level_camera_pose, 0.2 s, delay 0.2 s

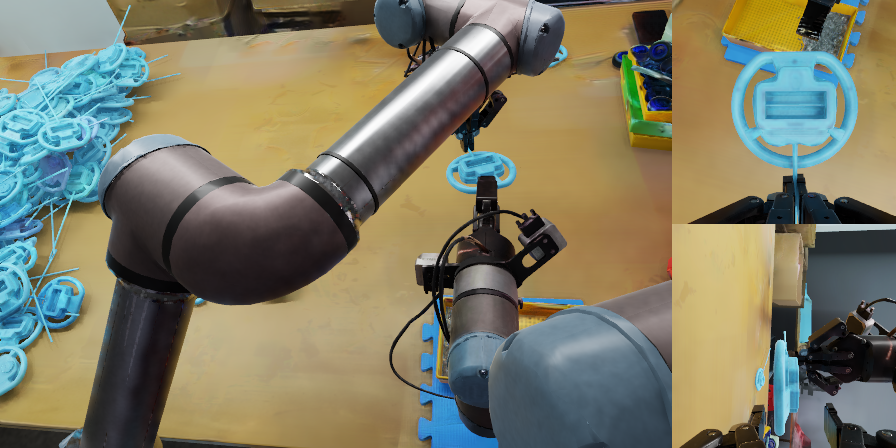R 132 591 499, 20 16 97, -2 -98 17, 52. L 125 618 645, 2 98 -17, -99 0 -15, 4. Camera 839, -13 77 62, 99 16 0
R533648375520516597498402517052 L531654411502598483401500485004

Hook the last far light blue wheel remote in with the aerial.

R535650382519520596497402521052 L531654411502598483401500485000
